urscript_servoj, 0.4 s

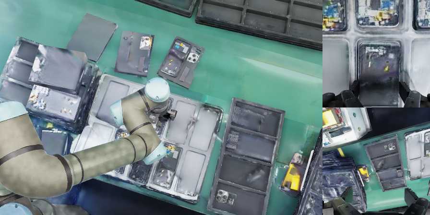R joints 45 -127 110 -94 -71 -42, 374 -327 422, 47 0 -88, -2 100 -1, 88. L joints 64 -64 106 -133 -90 -42, 573 134 16, -1 0 -100, -29 96 0, 69. Camera 295 -78 1383, 22 15 -96, 58 -82 0
servoj([0.7907, -2.2081, 1.9140, -1.6461, -1.2386, -0.7270]) # right
rq_move(0) # right
servoj([1.1106, -1.1155, 1.8565, -2.3195, -1.5787, -0.7378]) # left
rq_move(55) # left

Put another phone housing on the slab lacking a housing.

servoj([1.1487, -1.1701, 1.7999, -2.2082, -1.5760, -0.7083]) # left
rq_move(60) # left
